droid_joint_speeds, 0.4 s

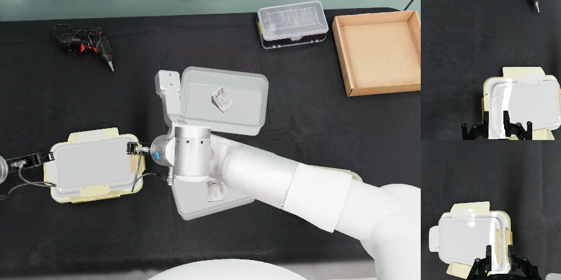R joints 67 7 -85 -72 130 16 -50, 491 144 85, 37 44 -82, 10 -89 -44, 24. L joints -65 74 82 -93 -119 39 21, 470 354 88, 43 -24 -87, 9 -95 30, 21. Camera 107 14 1055, 38 -1 -93, -4 -100 0

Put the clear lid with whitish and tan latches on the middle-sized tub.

[-0.05, -0.01, 0.07, 0.01, -0.06, 0.04, -0.03, 0.67, 0.07, 0.00, -0.09, 0.01, 0.01, 0.02, 0.02, 0.69]
